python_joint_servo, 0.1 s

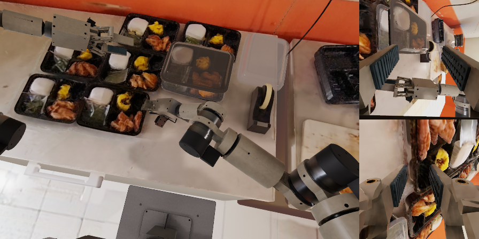R joints -25 108 23 -58 -124 -57 72, 470 100 64, 23 65 -72, 2 74 67, 28. L joints -146 -84 115 -82 -67 79 -48, 572 162 251, 26 -84 -48, -5 -51 86, 54. Camera 192 -61 764, 35 7 -94, 17 -98 -1
right.servo_j([-0.441, 1.878, 0.407, -1.006, -2.166, -0.998, 1.254])
right.gripper.move(0.028)
left.servo_j([-2.551, -1.465, 2.004, -1.433, -1.177, 1.379, -0.837])
left.gripper.move(0.054)

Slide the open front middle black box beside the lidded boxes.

right.servo_j([-0.439, 1.885, 0.394, -0.988, -2.160, -0.983, 1.253])
left.gripper.move(0.055)
